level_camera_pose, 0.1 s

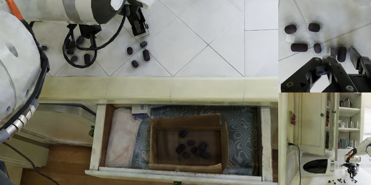R -179 692 402, 0 100 0, -26 0 97, 33. Camera 711, -25 92 31, 97 26 0
R455673350500600500474500597033

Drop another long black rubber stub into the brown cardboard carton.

R455673350500600500474500597000
